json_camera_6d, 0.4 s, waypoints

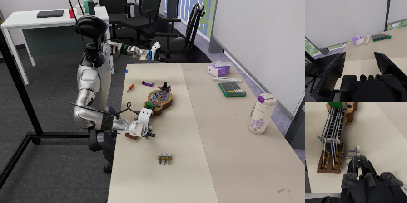R -19 134 1021, 30 17 94, 92 20 -34, 7. L 98 -289 1396, 97 -1 26, 17 79 -59, 70. Camera 768, 0 -81 -59
{"right": {"position": [-0.019, 0.134, 1.021], "rotation": [0.241, -0.965, 0.099, 0.922, 0.196, -0.335], "gripper": 0.007}, "left": {"position": [0.098, -0.289, 1.396], "rotation": [0.194, -0.615, -0.764, 0.168, 0.788, -0.592], "gripper": 0.070}}

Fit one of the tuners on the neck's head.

{"right": {"position": [-0.026, 0.146, 1.020], "rotation": [0.312, -0.946, 0.085, 0.898, 0.265, -0.350], "gripper": 0.000}, "left": {"position": [0.098, -0.289, 1.396], "rotation": [0.194, -0.615, -0.764, 0.168, 0.788, -0.592], "gripper": 0.070}}
